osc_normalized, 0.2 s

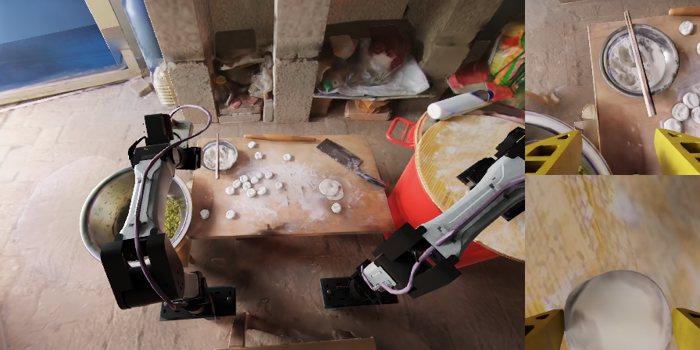R 132 -469 308, 18 -40 -90, -90 -44 2, 69. L 374 245 204, 62 -9 -78, -14 -99 0, 48. Camera -130 49 852, 54 -3 -84, -7 -100 -1

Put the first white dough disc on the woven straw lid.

[-0.045, -0.102, -0.095, 0.019, 0.017, -0.052, -0.43, 0.000, 0.000, 0.000, 0.000, 0.000, 0.000, -0.04]
